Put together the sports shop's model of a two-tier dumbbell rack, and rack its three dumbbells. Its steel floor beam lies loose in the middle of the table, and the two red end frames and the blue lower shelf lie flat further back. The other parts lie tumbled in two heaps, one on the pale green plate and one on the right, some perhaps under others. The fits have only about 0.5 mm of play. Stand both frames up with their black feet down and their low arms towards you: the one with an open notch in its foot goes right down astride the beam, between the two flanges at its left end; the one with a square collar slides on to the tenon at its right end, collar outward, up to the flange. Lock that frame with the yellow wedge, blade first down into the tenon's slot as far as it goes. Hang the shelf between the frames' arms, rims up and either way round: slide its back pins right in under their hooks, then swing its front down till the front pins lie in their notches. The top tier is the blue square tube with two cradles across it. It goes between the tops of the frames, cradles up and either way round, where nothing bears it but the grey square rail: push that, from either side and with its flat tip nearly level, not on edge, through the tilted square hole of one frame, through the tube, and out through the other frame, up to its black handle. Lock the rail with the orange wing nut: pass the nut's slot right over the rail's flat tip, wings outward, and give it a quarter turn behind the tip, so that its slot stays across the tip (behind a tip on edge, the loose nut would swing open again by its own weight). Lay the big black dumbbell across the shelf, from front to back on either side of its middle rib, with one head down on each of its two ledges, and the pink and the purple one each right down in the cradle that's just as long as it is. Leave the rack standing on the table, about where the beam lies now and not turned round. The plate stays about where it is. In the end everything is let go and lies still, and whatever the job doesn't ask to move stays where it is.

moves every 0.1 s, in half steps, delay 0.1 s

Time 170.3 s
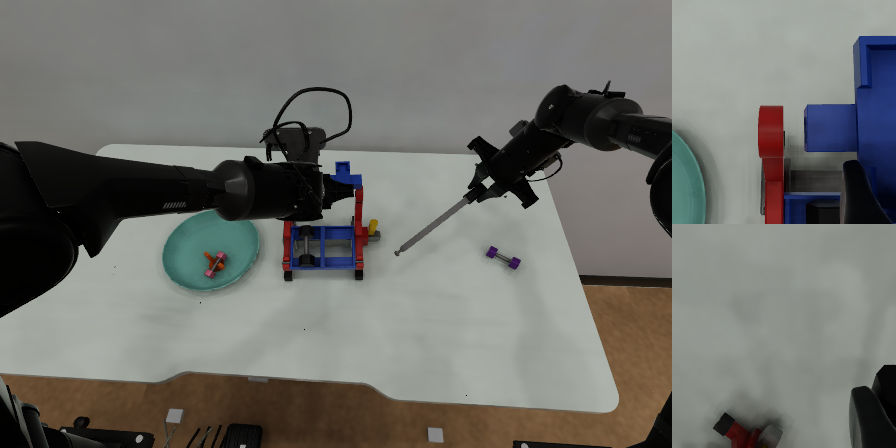C556 R567633355479596519556528422020 L490619354493573568600503506027

R506510506485544525490
R506510506485544525490
R504512504483544525490
R504514506483542527490
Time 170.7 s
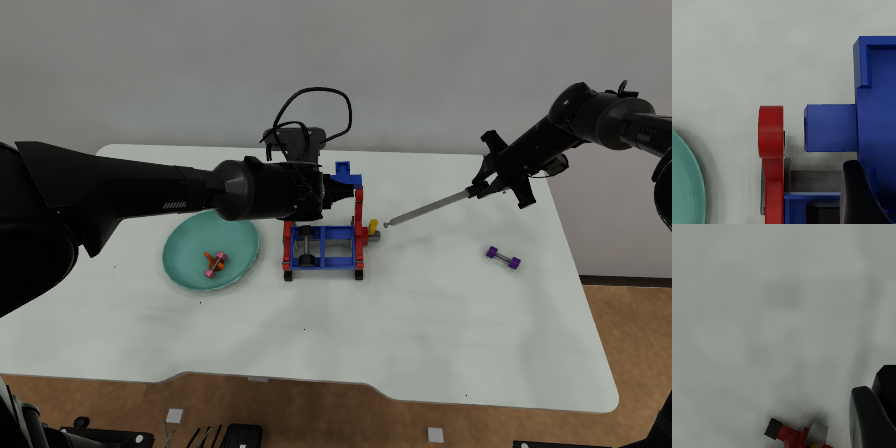C556 R567632357471594520531529409020 L490619354493573568600503506027

R496518504483542527490
R490520505483540525490
R484522501487526517490
R482520499491514511490
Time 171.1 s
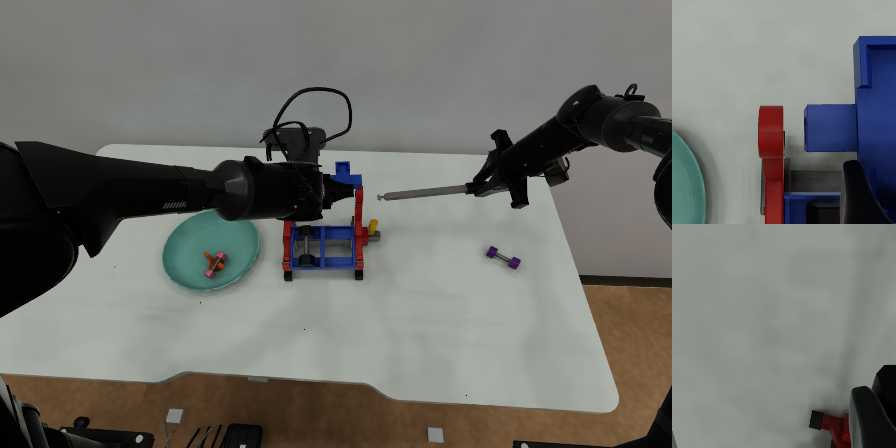C556 R566633358464591521506524403020 L490619354493573568600503506027

R482520497494504504490
R480520497
R482520497
R484520495
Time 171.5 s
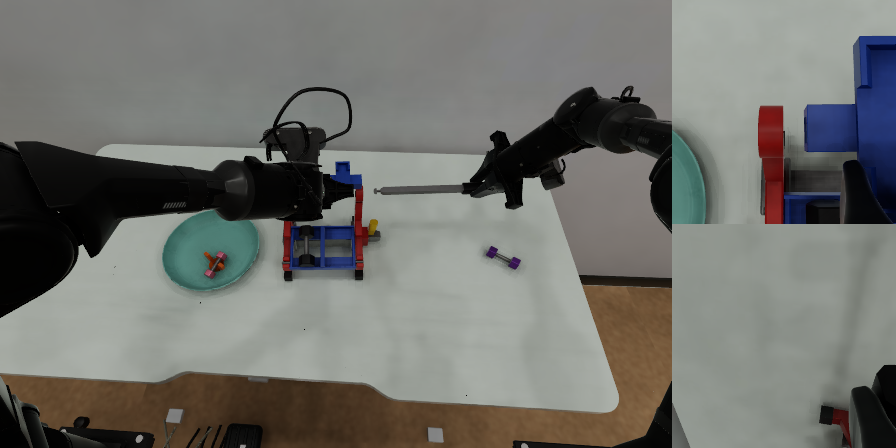C556 R564633358463591520502522403020 L490619354493573568600503506027

R490520497
R492520496
R494520496
R494518496
